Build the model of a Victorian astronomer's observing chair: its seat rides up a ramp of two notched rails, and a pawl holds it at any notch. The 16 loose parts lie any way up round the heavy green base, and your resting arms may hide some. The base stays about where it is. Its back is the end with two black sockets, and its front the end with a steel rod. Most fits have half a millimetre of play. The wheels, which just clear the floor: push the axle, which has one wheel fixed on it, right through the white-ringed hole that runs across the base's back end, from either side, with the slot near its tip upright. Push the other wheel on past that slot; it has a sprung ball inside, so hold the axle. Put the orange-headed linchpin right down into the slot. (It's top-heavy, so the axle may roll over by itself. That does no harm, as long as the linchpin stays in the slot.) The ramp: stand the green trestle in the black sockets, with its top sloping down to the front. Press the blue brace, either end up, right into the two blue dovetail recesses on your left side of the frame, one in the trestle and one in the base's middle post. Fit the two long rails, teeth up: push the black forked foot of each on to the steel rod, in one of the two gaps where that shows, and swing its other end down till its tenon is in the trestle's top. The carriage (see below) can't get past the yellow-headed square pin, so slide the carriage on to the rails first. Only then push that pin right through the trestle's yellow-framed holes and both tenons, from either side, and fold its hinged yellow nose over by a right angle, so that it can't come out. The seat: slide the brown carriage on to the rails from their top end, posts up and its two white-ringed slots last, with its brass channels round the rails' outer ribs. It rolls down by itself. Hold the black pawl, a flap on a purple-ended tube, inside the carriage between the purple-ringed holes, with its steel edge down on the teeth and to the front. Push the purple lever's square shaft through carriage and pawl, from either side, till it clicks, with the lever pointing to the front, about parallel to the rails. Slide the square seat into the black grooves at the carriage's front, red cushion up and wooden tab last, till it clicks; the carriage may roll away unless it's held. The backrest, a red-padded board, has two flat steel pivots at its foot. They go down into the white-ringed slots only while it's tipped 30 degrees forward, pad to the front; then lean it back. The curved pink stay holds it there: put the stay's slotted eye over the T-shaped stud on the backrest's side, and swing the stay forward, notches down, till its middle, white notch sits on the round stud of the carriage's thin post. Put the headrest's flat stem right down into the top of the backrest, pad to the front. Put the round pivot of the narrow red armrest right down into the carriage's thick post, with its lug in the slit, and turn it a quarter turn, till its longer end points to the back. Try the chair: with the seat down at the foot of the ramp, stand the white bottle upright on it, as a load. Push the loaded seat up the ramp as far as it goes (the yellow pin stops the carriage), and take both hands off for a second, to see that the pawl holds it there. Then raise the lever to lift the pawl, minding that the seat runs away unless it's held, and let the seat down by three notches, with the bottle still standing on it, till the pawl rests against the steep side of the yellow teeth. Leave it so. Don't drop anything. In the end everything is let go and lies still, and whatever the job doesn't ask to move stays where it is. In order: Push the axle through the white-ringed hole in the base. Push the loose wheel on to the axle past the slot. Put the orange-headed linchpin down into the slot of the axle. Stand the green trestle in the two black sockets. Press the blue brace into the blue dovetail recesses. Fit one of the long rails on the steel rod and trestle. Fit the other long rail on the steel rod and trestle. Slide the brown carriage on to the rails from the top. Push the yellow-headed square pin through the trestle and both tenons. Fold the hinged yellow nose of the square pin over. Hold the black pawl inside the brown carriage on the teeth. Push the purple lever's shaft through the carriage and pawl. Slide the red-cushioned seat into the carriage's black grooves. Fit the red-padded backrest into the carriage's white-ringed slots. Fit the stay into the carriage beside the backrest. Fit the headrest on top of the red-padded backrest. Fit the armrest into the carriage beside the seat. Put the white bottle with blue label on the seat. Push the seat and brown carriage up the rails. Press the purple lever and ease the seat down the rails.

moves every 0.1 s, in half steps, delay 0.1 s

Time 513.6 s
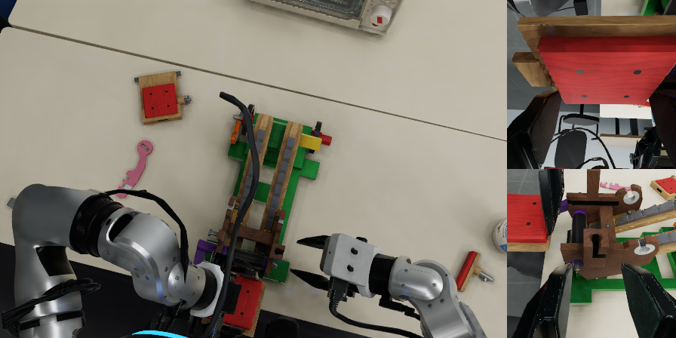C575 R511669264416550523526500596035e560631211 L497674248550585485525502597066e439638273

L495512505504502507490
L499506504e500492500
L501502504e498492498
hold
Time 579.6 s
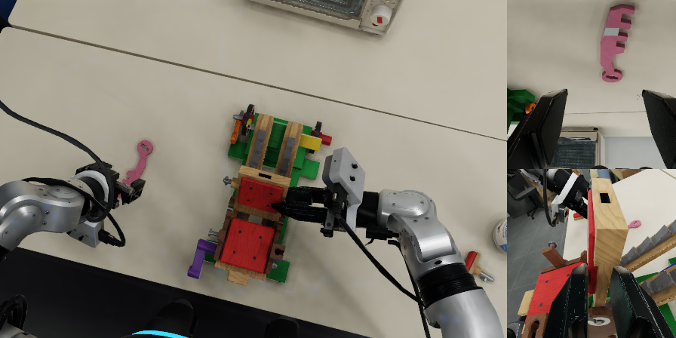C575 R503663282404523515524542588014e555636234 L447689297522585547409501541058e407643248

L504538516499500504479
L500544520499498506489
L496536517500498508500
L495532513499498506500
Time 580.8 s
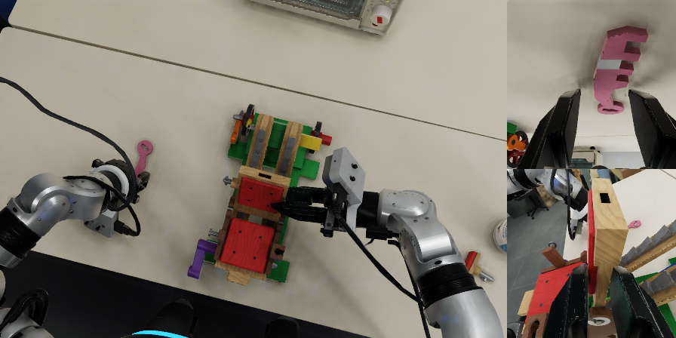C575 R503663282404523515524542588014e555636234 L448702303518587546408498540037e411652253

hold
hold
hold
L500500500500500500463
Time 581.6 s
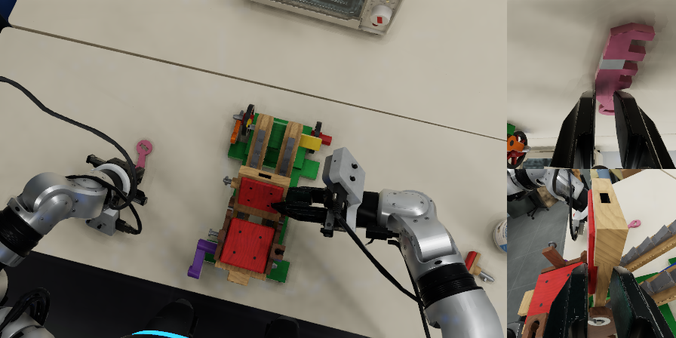C575 R503663282404523515524542588014e555636234 L448701304517587547408497540013e411651253

L504442499500500498488
L505456497
L505480495
L505494497
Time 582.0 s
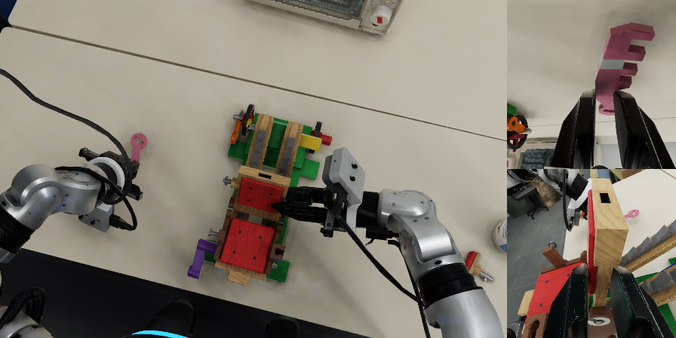C575 R503663282404523515524542588014e555636234 L448695304517587547408497539013e411649254

L504494499
L504494499
L504494499
L504494499
L504494499
L504494499
L504494499
L504494499
L504494501
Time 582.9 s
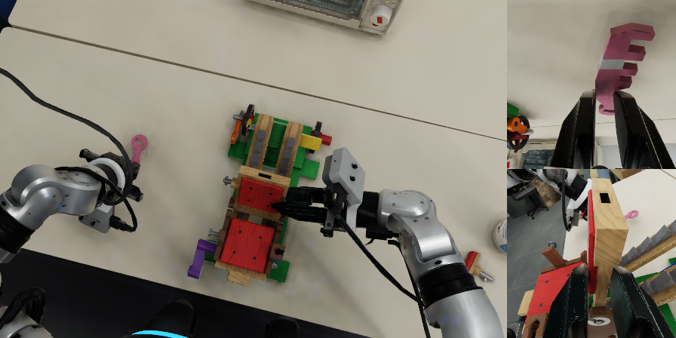C575 R503663282404523515524542588014e555636234 L448695303517587546408497540013e411648254

L502494502
L502494502
L502494502
L502494502
L502494502
L502494502
L502494502
L502494502
L502496502
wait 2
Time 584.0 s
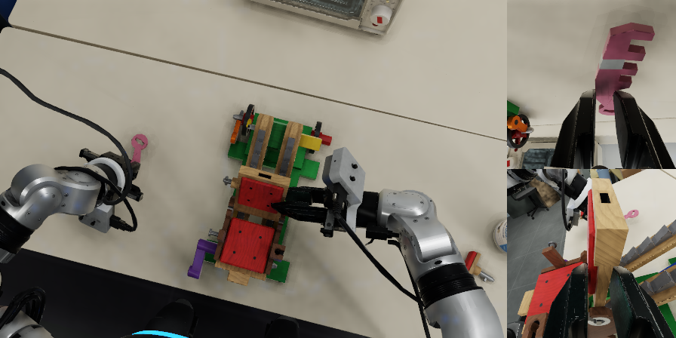C575 R503663282404523515524542588014e555636234 L448694304518587547408497540013e410648254

hold
L522486497498496484490
L544474494495492470490
L559468489491490461490
L560470484488490458490
L560468482488490456490
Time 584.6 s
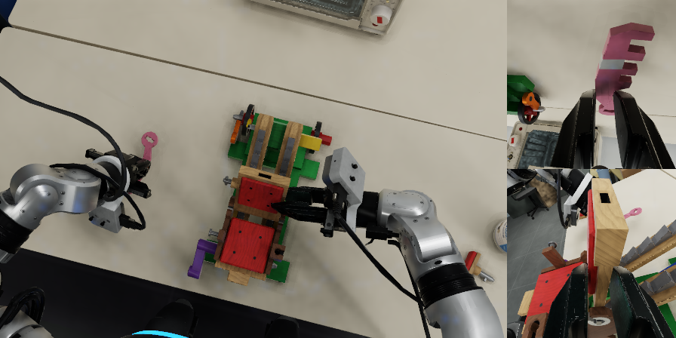C575 R503663282404523515524542588014e555636234 L457689303532583545408517534013e410649253

L556466483486488456490
L551462482484488458490
L547462483483488459490
L543462482481488459490
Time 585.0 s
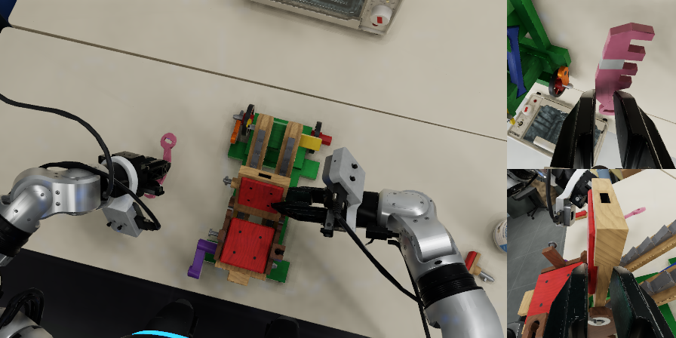C575 R503663282404523515524542588014e555636234 L465683300549577542413542525013e410649253

L539460483481486459490
L535460484479486460490
L531460485477486460490
L528458486475486463490
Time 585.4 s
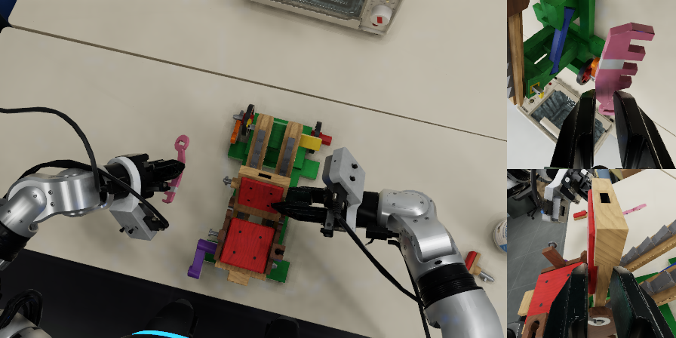C575 R503663282404523515524542588014e555636234 L472676298563568538424564512013e409649252

L525460484473486463490
L521460483471486463490
L519462483472488465490
L517462484470488466490
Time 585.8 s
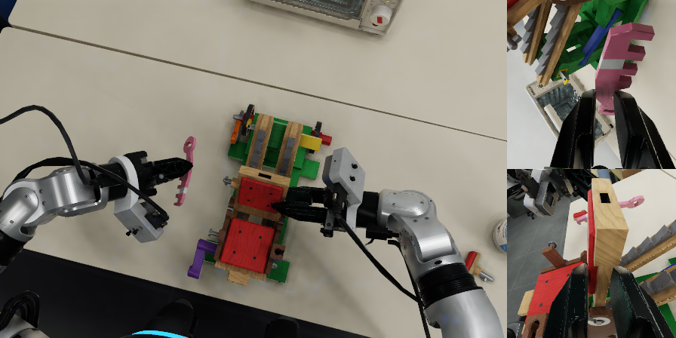C575 R503663282404523515524542588014e555636234 L475668296573559534439579494013e408649251

L514464482468490466490
L512466481466490469490
L510466481464492469490
L510468481464492469490e496506493
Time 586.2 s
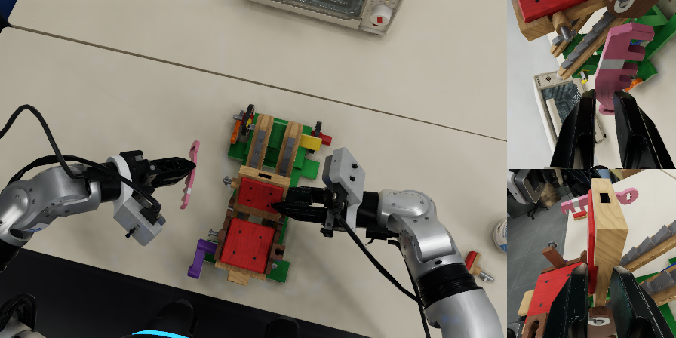C575 R503663282404523515524542588014e555636234 L477662293582550529456586475013e408649249

L508470480462494470490
L509470477463494471490
L509470475461496472490
L516474472459498474490
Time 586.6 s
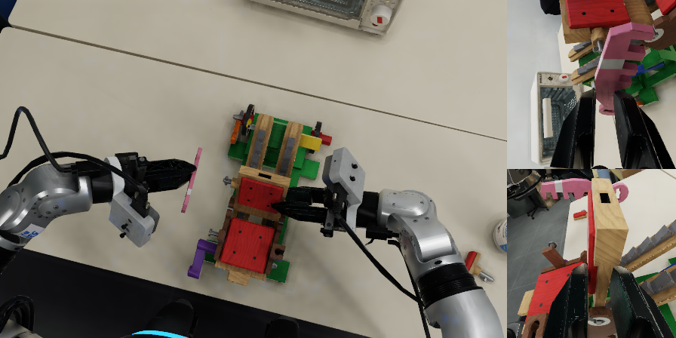C575 R503663282404523515524542588014e555636234 L478657290588541523473585454013e407649248

L520474471459500474490
L521484477472502484490
L519490483483502489490
L517498486488502494490
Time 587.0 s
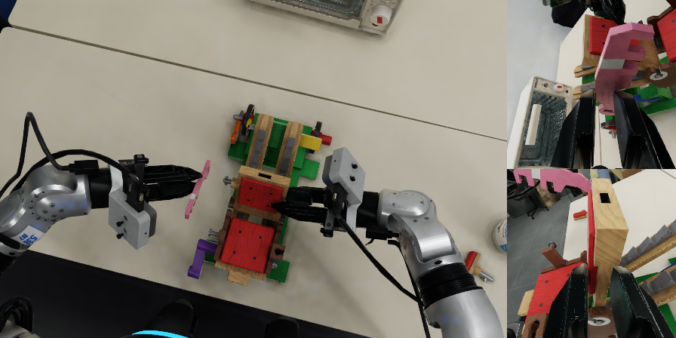C575 R503663282404523515524542588014e555636234 L482653287592534517482578440013e407649248

L518502488491500496490
L518502488491500496490
L514502491493500497490
L509502494
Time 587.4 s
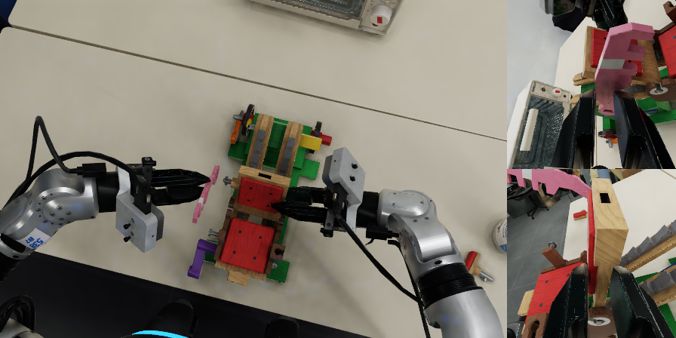C575 R503663282404523515524542588014e555636234 L484653285593533516483576437013e407649249

L503502495
L501504496
L502502498
L502502498
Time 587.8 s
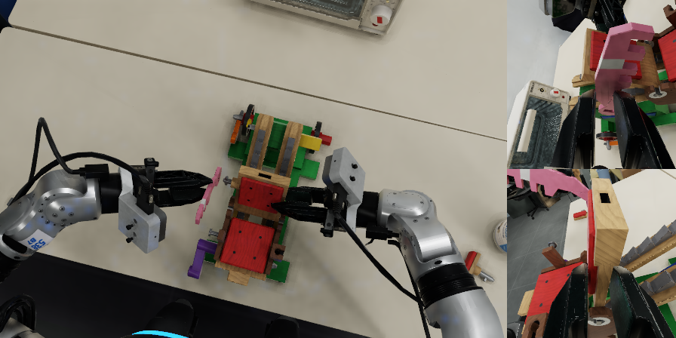C575 R503663282404523515524542588014e555636234 L484653285593533516483576437013e407649249

L502502498
L502502498
L502502498
L502502498
L502502498
L502502498
L502502498
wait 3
L502500498
L503498495502500498490
L505498495
L505500497
L508500500
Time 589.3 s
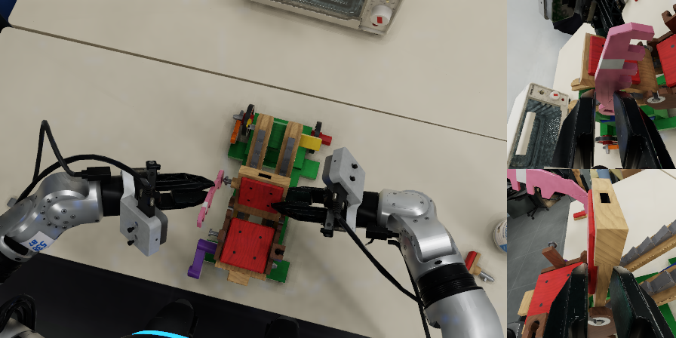C575 R503663282404523515524542588014e555636234 L485653284594532515484576437013e408650249

L508500500
L508502500
L506502499
L508502498
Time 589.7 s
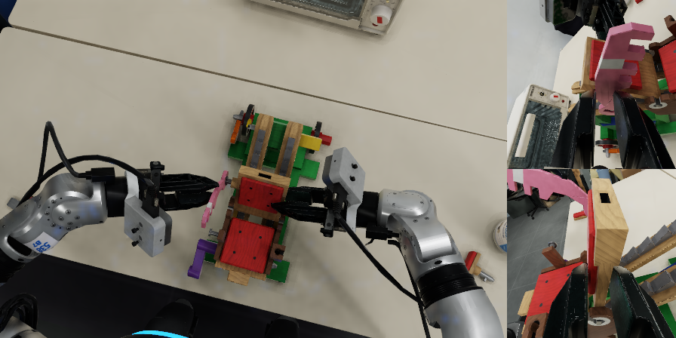C575 R503663282404523515524542588014e555636234 L487653284594531515485575436013e408650250

L508502498
L510502498
L510502498
L507502496500502502490
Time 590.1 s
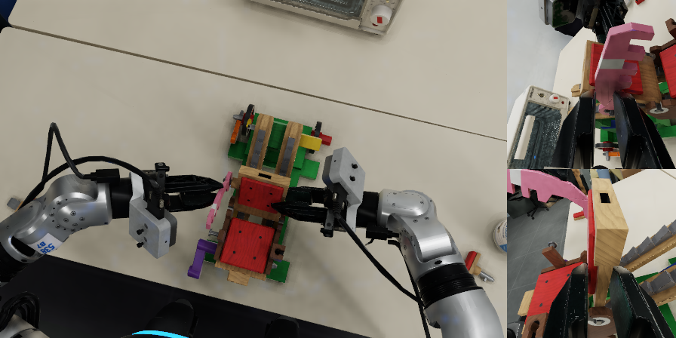C575 R503663282404523515524542588014e555636234 L488653283594531515485575436013e409650251

L503502497
L503500495502504500490
L505500493
L505500493
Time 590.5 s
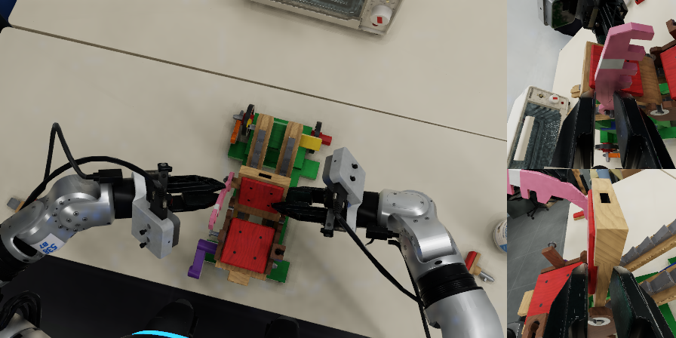C575 R503663283404523515524542588014e555636233 L489653283594532515484575436013e409650251

L503500493
L503500493
L503500493
L503500493
L503500493
L503500493
L503500495
R500498500 L501504494516502496490
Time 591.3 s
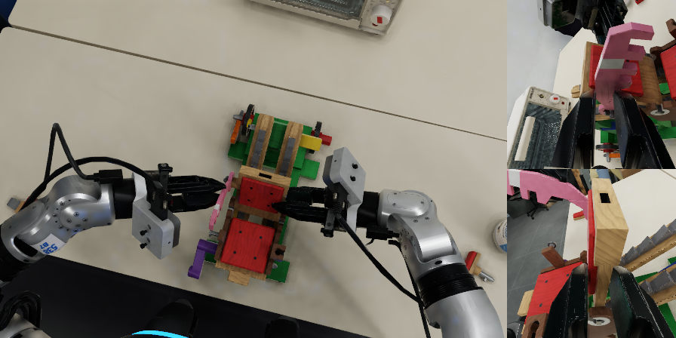C575 R503663282404523515524542588014e555636233 L489653283594532515484576436013e409651250

R502496500 L498510492529500493490
L498510490541500491490
L497510488545500492490
L498512490545502492490
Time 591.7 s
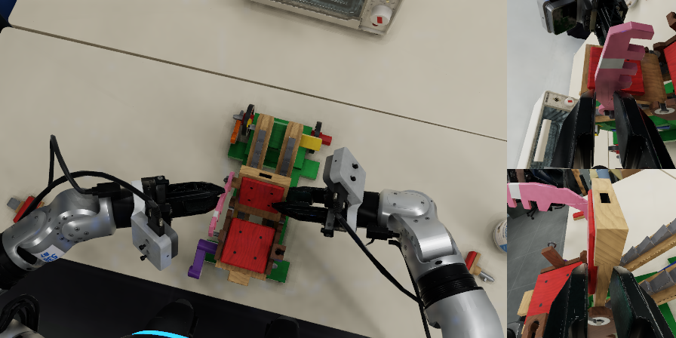C575 R503663283404523515524542588014e555636233 L489654282595522521490587452013e407653247

L498512490547502491490
R502498502500500500514 L499512494539500493490
R500498502500500500514 L497510497532500495490
R500496502502500502510 L498510498528500496490
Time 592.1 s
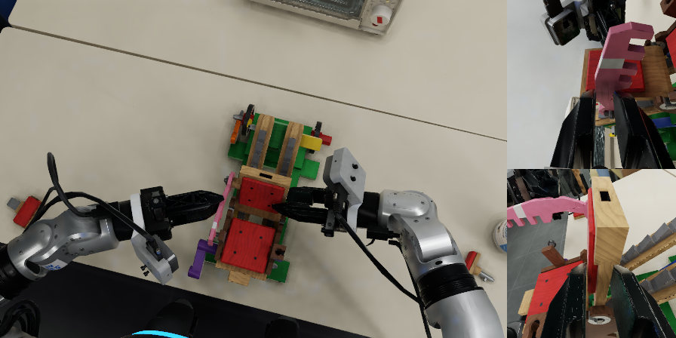C575 R503664282404524514524543587024e555636233 L488656280596511524495597474013e407657244

R498494502e503512497 L496510499526500496490
R498494502e503512495 L496512499534498494490
R497488503 L498514498539498493490
R497486505506500501500 L498514500541498493490
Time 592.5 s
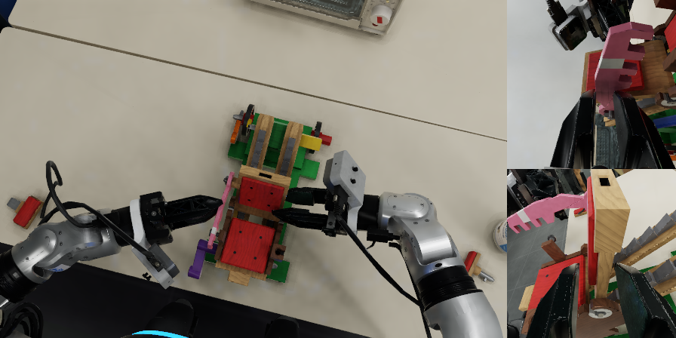C575 R504664282404524514524543587025e556637233 L488657280597502526500600493013e407660242

R497490505 L498514500538498494490
R499490504 L498510500524498497490
R499490504 L498506502510498500490
R499490504 L498504502
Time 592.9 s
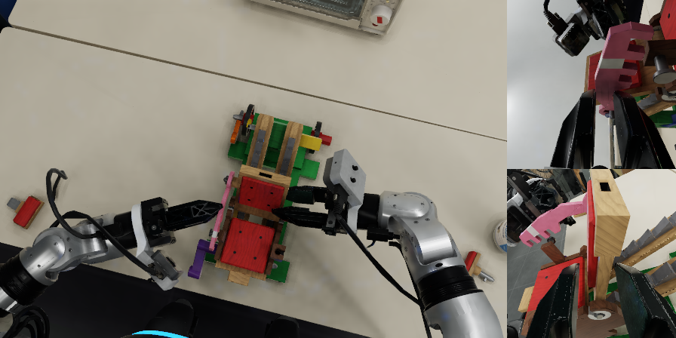C575 R504664282404524515524543587025e556637233 L488659279597495525503600509013e408664241

R499490504 L498504502
R499490504 L498502502
R499490504 L498502502
R499492504 L498502502
R499494504 L498504502
